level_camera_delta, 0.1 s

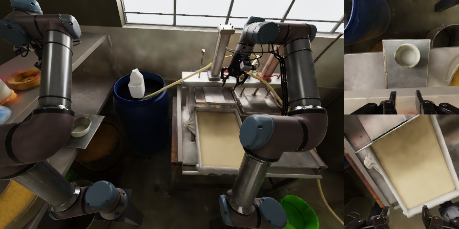R 324 465 631, -15 95 -27, 87 0 -50, 55. L -612 405 650, -30 95 8, -13 4 -99, 33. Camera 934, 1 74 67, 100 -2 0

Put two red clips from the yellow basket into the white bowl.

R500500500500500500501 L396486505503499493499
